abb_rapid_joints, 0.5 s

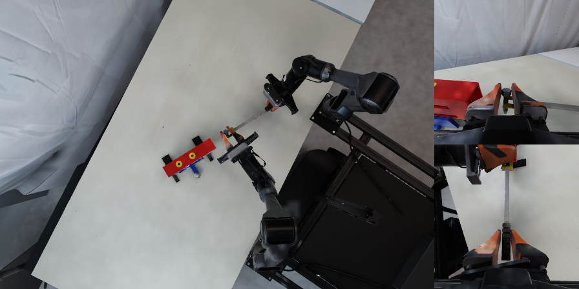R joints -8 81 -33 45 56 -92, 215 -197 102, 12 57 -82, 83 -51 -24, 16. L joints -54 114 -42 -39 -57 12, 319 -38 118, 86 -46 -23, -47 -88 0, 18. Camera 297 66 1469, 2 -4 -100, -90 -44 0
T_ROB_R: MoveAbsJ [-7.6,81.0,-32.6,45.3,56.5,-91.8], vmax, fine, tool0;
T_ROB_R: g_MoveTo 15.9;
T_ROB_L: MoveAbsJ [-53.6,114.3,-41.9,-38.7,-57.0,12.1], vmax, fine, tool0;
T_ROB_L: g_MoveTo 18.3;

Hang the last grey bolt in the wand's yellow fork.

T_ROB_R: MoveAbsJ [-7.7,81.1,-32.5,45.3,56.4,-91.6], vmax, fine, tool0;
T_ROB_R: g_MoveTo 0.0;
T_ROB_L: MoveAbsJ [-57.0,115.9,-43.1,-42.6,-58.0,13.1], vmax, fine, tool0;
T_ROB_L: g_MoveTo 4.4;
